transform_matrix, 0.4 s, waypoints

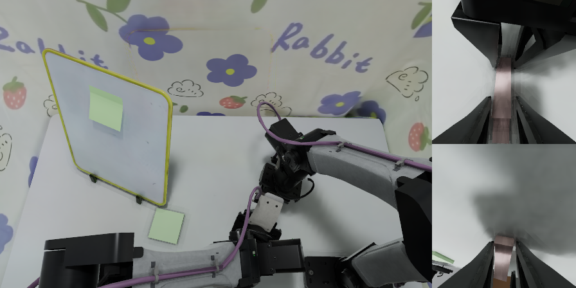R 179 -130 17, -27 31 -91, -39 -90 -19, 24. L 128 -105 33, 56 -23 -79, -38 -92 -1, 26. Camera 48 -5 710, 38 1 -93, 2 -100 -1
right matrix: 0.880 -0.392 -0.270 0.179 -0.306 -0.900 0.309 -0.130 -0.364 -0.189 -0.912 0.017; gripper: 0.024
left matrix: 0.731 -0.384 0.565 0.128 -0.309 -0.923 -0.227 -0.105 0.609 -0.009 -0.793 0.033; gripper: 0.026

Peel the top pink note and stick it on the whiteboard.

right matrix: 0.883 -0.383 -0.270 0.181 -0.299 -0.904 0.307 -0.129 -0.362 -0.190 -0.913 0.013; gripper: 0.016
left matrix: 0.730 -0.385 0.565 0.127 -0.314 -0.923 -0.223 -0.102 0.607 -0.015 -0.795 0.029; gripper: 0.018
